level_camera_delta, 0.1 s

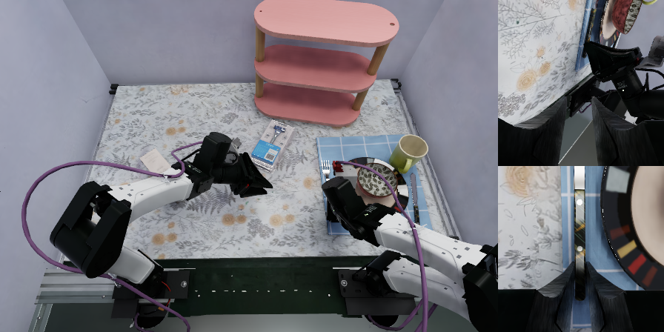R 239 827 343, 3 74 67, 100 -3 -1, 11. L 32 731 366, 80 56 23, 53 -83 16, 26. Camera 852, -2 86 51, 100 2 0

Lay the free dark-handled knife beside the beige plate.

R497498501500499501489 L500500500500500500499
